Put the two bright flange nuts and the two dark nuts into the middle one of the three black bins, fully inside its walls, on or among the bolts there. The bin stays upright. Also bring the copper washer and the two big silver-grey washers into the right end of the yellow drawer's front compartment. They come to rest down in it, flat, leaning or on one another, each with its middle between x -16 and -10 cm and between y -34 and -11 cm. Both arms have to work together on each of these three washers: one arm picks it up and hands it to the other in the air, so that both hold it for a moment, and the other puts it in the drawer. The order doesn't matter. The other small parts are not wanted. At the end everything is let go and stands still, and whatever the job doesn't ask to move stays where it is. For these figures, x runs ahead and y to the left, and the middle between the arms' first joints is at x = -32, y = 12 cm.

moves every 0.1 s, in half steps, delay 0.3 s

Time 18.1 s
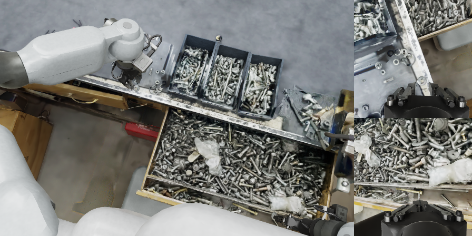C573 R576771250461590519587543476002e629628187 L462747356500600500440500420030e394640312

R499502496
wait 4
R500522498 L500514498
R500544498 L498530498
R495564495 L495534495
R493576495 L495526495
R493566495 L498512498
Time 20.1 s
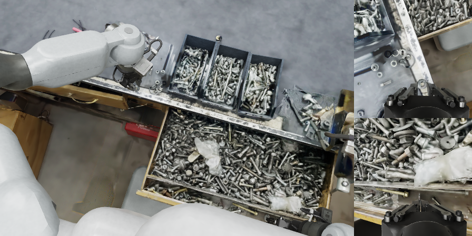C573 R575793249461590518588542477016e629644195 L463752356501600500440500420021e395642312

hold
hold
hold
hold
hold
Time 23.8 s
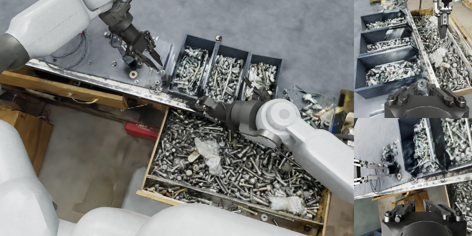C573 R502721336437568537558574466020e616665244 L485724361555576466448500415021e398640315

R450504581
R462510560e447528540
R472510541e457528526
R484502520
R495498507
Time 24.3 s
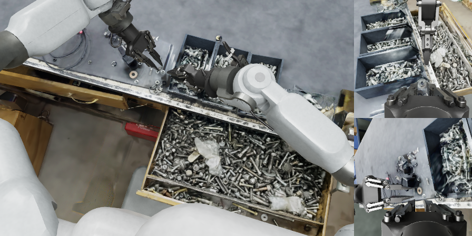C573 R490720356436565540556576467020e604669260 L485724361555576466448500415021e398638315

R501496504
R501498504
R501498504
R503498503
R501498504
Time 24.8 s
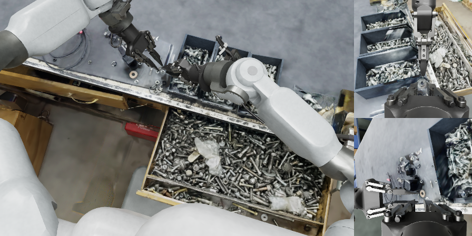C573 R488721359435565540555576466020e600672262 L485724361555576466448500415021e398638315

hold
hold
hold
hold
R489508505
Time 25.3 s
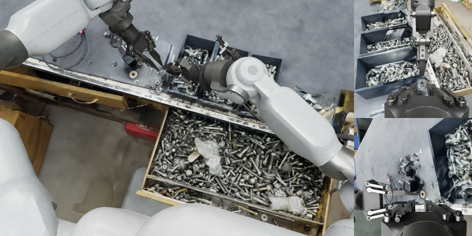C573 R488720359435565540555576466020e599672263 L485724361555576466448500415021e398638315

R479516509
R477520507
R480520504
R488514503498500500480e482520500
R494508501498500500480e485522495
R498502500500500500490
hold
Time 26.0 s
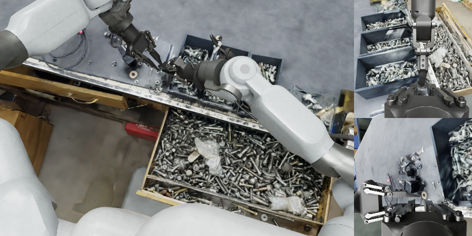C573 R484724361435565540555576466011e596673264 L485724361555576466448500415021e398638315

hold
hold
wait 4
L500500500500502500516
L500500500500500500516
L500500500500500500512
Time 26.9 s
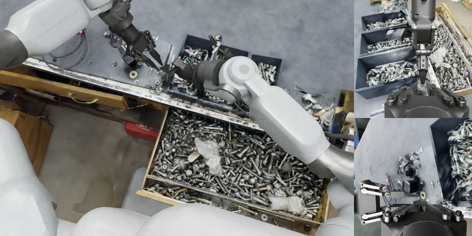C573 R484724361435565540555576466001e595676264 L485724361555576467448500415021e398638315

hold
hold
hold
hold
R515492484 L489490507
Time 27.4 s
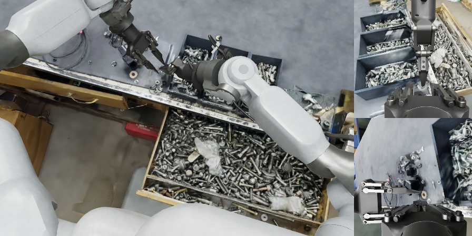C573 R483724361435564540555576467001e597675262 L485724361555576466447500415035e398637315

R528480469 L480480513
R549468446 L475488516510506506500
R566462430 L474504514517516513500
R581486412499500496500 L473520508520524518500
R585510401498498492500e571486402 L469530507523526521500
R582536392496496491500e563484398 L467530507525528521500e508468507
R581544392496496491500 L467530507525530521500e507468505
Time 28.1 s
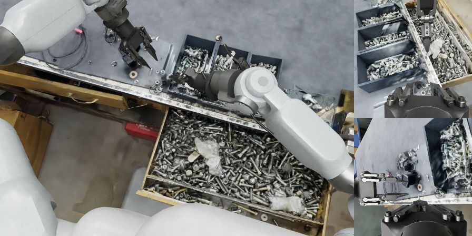C573 R495717347435565540556576467001e607672251 L477724364545584469439503421035e398634315

R581550392495496489500 L462532506526530523500
R580554390495494489500 L466532505525530521500
R580554388495494489500 L466530505523530521500
R582554388493496489500 L464530506523528521500
R579552386493496489500 L470532505523526521500
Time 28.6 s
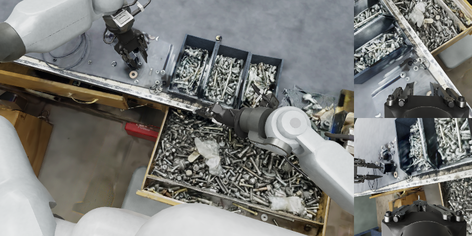C573 R514726321439570536563571469001e621665227 L468732367520597483420506441035e399629316

R580554388493496489500 L476532501523526520500
R582554388493496489500 L487538497512516510500
R586554389493496489500e513410421 L494544493503506503500
R591556392493496489500 L493540497
R596556399493496487500 L498530498
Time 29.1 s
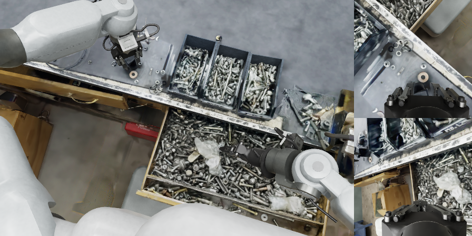C573 R533737295443576532570565470001e629650204 L460741369502600500408501460035e399628316

R600556404493496487500 L500516502
R602558406493496487500 L500508500
R607560411493496485500
R608560415493496487500
R609558420493496487500
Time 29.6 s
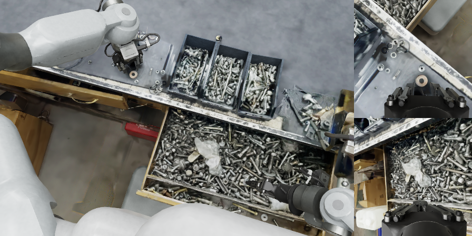C573 R555750272449582527578557473001e630632190 L459747369500600500408500460035e400630317

R613560420493496487500
R606556425493496487500
R603554428493496487500
R580542443494498491500
R565534453494498493500
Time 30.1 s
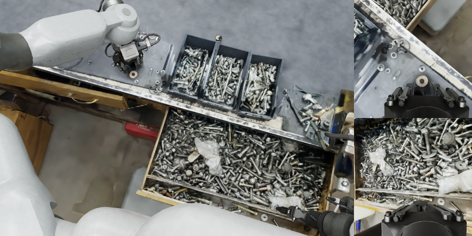C573 R581764254457588521585547476001e628623185 L459747369500600500408500461035e400631317

R539522471
R524514480
R510508490
R505506493
R501502494
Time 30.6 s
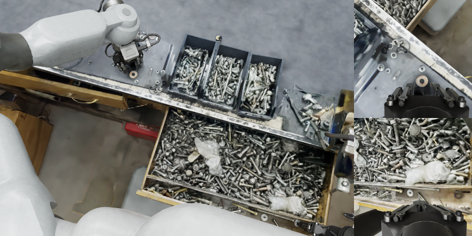C573 R594770245461590518588543477001e628622185 L459747369500600500408500461035e400631317

R499502494
R501502494
hold
hold
hold
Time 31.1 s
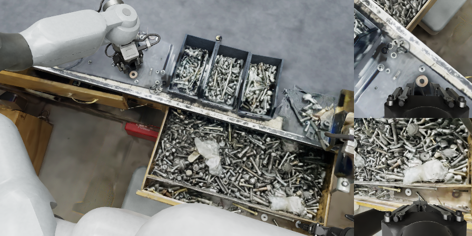C573 R595771244461590518587542477001e628623185 L459747369500600500408500461035e400631317

hold
R500522498 L500514500
R499546496 L498530498
R492566493 L497532497
R492576493 L498524498
R490566494 L500510502
R491554496
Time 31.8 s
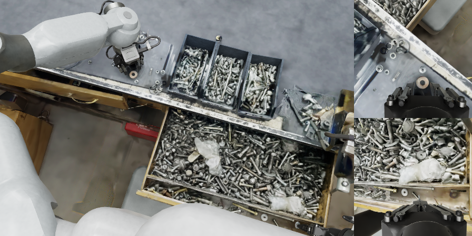C573 R596778244462591518588542477001e629627187 L459751368500600500408500461035e401632317

R494542499 L498504498500500500483
R496536501 L498504498500500500483
R496520501 L500504498500500498488
R496508501 L498500498498500500492
R496502501500500500520 L498500498498500500492
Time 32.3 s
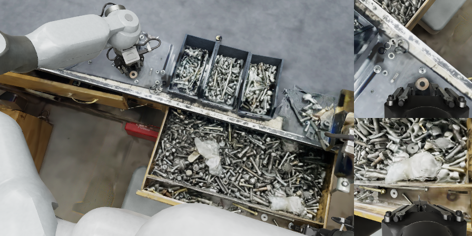C573 R595791243461590518588542477001e630637191 L459752369500600500408500461028e402633318

R498502500500500500520 L498500498500498500492
R496502501500500500515
hold
hold
hold
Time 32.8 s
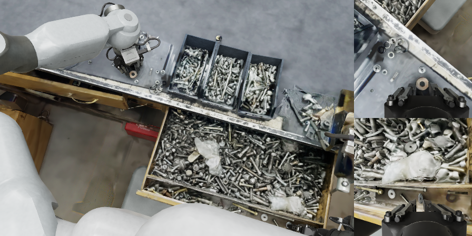C573 R595793243461591518588542477019e630639192 L459752369500600500408500460028e402633318

hold
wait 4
R502476500 L502484498
R506454499 L502468500
R513418501 L509452504497498497490
R514394507 L515442503497494495490
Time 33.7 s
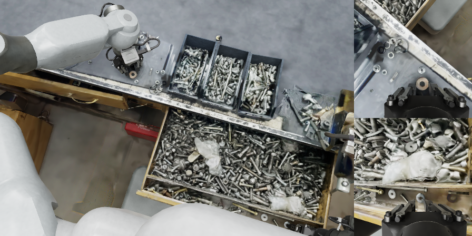C573 R594791242461590517587542477019e629636191 L459752368500600499408500460028e401632317

R484390530504502501500 L527446502489484486490
R453398547505504505500 L540454495479476478490
R418416563506506509500 L539458502477470479490
R407434570506506509500 L541462499475470479490
R393442573505504511500 L544464496474470477490
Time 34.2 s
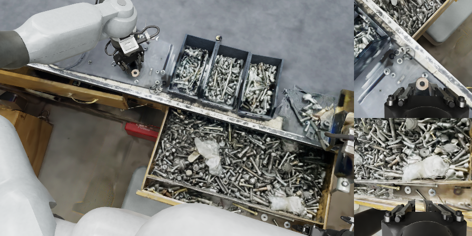C573 R589769245459589518586545475019e629624185 L465740365511599489413504450028e399630317

R392442575505504513500 L542462497476470477490
R393442579507504513500 L540464497477470479490
R397444580507504513500 L538464498477470479490
R396444587507504513500 L534470497480476482490
R400444592507504513500 L528474498482480485490
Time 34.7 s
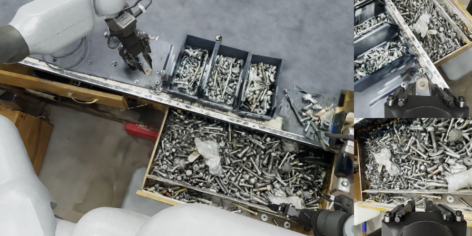C573 R564755262453585523580553470019e629626186 L477730362536589472431505428028e400632317

R403442599509502512500 L522478499485484489490
R408444602508502510500 L516484500490486490490
R411444608507504511500 L511490502494490493490
R412444610507504511500e498562593 L506494501497494497490
R417448615508504510500e492554604 L505494503
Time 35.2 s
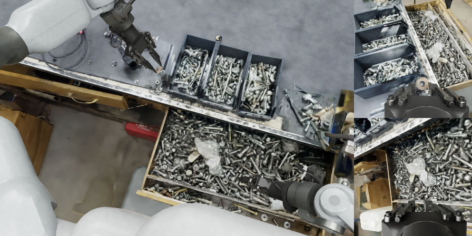C573 R541743283446579528573561468019e630640197 L484724360553578466445501416028e399635316

R423450613508502508500 L503496503e505488505
R423450613506502509500 L501498504e505486505
R421448616507502511500 L499500504
R422446618507504511500
R423448615507504511500 L501498504
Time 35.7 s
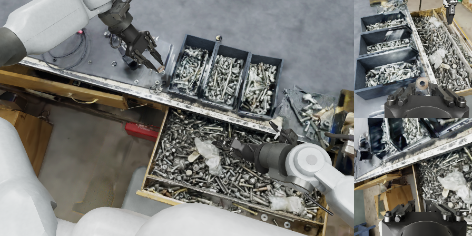C573 R521732308441574533566567466019e627654219 L485723360555576466448500415028e398634316

R421446614507504511500
R423448613504506509500
R426458609504504509500
R431468603506502509500 Le507486505
R443492593 Le507484505
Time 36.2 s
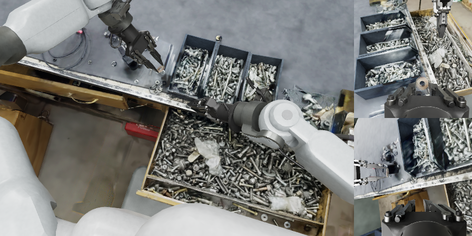C573 R503721335437568538558574465019e617664243 L485723360555576466448500415028e399633316

R449506583
R464510561e446528543
R475510543e457528526
R487504523
R496500511
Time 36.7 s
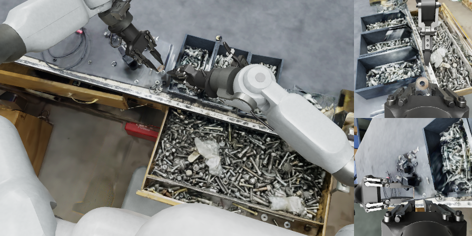C573 R489720356435565540555576467019e604669260 L485723361555576467448500415028e399632316

R503498505
R503498505
R503498505
R503498505
R503498503
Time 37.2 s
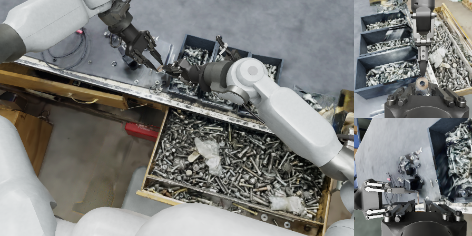C573 R487721358434564540555577466019e600671262 L485723361555576466448500415028e399632316

hold
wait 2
R491506504
R479512509
R475514508
R479518505
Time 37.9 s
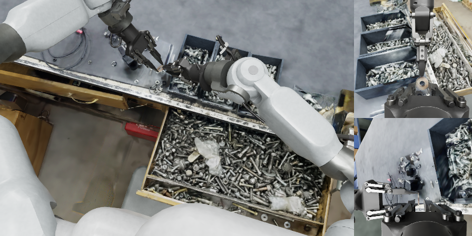C573 R488721359435564540555577467019e599672263 L485723361555576466448500415028e399632316

R488512503498500498480e480522500
R494508499498500498480e485522495
R492498500500500502490
R496498499
R496498499
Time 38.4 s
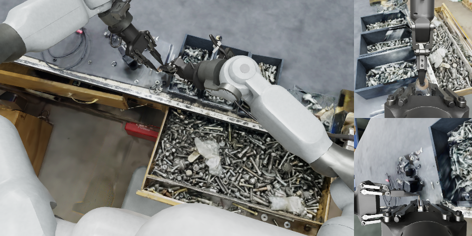C573 R484724361435565540556576466002e596674264 L484723361555576467448500415028e399632316

R496498499
R496498499
R496498499
R498498498
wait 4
L502500500500500500514
L502500500500500500509
L500500500500500500505
R505504503
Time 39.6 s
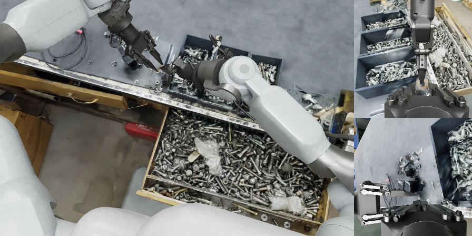C573 R484723361435565540555576466002e595675264 L484723361555576467448500415030e399632316

R505504503
R504504501
R517492486 L489488507
R530480471 L478478513
R553466445 L455484518499486504484
R568462428 L438500518498472511484
R581488410499500496499 L420514516495462515489
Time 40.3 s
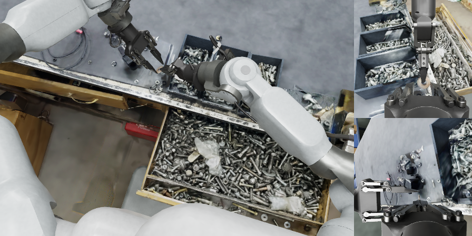C573 R486721358435565540555576467002e599675260 L483721361555576466448500415036e397631315

R584516399498498490499e569488403 L412520511495460515500
R582542392495496489499e561486398 L408522512495458515500
R579550392497494488499 L408522512494458518500
R580556390495496489499 L411520514496458517500
R577556387495496489499 L409518516495458515500
